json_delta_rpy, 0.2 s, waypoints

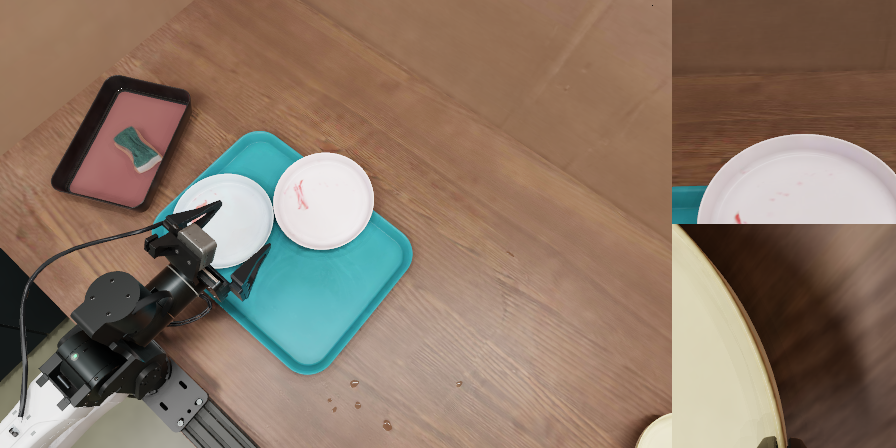R 342 -525 56, 45 6 -89, -68 -62 -39, 3. L 243 249 181, 100 0 -10, -1 -100 -4, 94. Camera 167 7 761, 27 23 -93, 65 -76 0

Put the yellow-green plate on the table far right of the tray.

{"right": {"position": {"x": -1.0, "y": -14.5, "z": -12.7}, "rotation": {"roll": -1.4, "pitch": 0.0, "yaw": -2.4}, "grip": 0.00}, "left": {"position": {"x": 0.0, "y": 0.0, "z": 0.1}, "rotation": {"roll": 0.0, "pitch": -0.1, "yaw": 0.0}}}
